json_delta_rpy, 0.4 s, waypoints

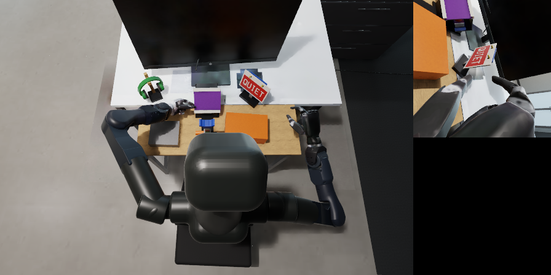R 392 -327 248, 73 57 -38, 57 -21 79, 31, tips 16 92 171, 17 139 186, 0 92 117, -19 97 119, -36 103 117. L 505 96 86, 5 -96 -27, 72 22 -66, 19, tips -2 98 162, -2 138 174, 10 97 113, 24 100 112, 41 104 109. Camera -16 19 1138, 31 1 -95, 0 -100 -1

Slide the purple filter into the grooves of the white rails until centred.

{"right": {"position": {"x": -0.1, "y": 0.1, "z": -0.1}, "rotation": {"roll": -0.1, "pitch": 0.0, "yaw": 0.0}, "thumb": {"thumb_x": -0.1, "thumb_y": 0.6, "thumb_z": -0.2}, "index": {"index_x": 0.0, "index_y": 0.3, "index_z": 0.1}}, "left": {"position": {"x": -38.5, "y": 93.0, "z": 34.5}, "rotation": {"roll": 4.3, "pitch": -24.8, "yaw": 2.5}, "grip": 0.26, "thumb": {"thumb_x": 0.1, "thumb_y": 0.5, "thumb_z": -0.2}, "index": {"index_x": 0.1, "index_y": -0.7, "index_z": -0.2}, "little": {"little_x": 0.0, "little_y": 0.0, "little_z": -0.1}}}
